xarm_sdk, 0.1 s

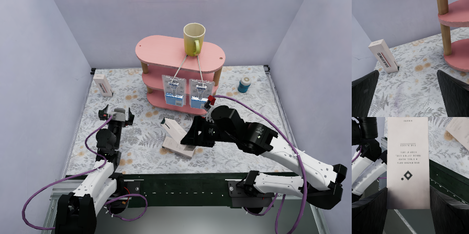R 120 -15 281, 33 75 -57, 22 -65 -73, 55. L 318 297 208, 99 -4 16, 2 -95 -32, 90. Camera -172 16 949, 51 2 -86, 0 -100 -2
right.set_servo_cartesian([119.8, -15.3, 281.3, -128.2, -22.3, -7.3])
right.set_gripper_position(516)
left.set_servo_cartesian([318.2, 296.7, 208.5, -62.9, -69.3, -117.7])
left.set_gripper_position(840)

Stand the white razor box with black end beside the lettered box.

right.set_servo_cartesian([115.7, -6.9, 322.4, -121.7, -6.3, -18.9])
right.set_gripper_position(416)
left.set_servo_cartesian([268.8, 269.6, 212.5, -72.5, -58.1, -104.2])
left.set_gripper_position(848)
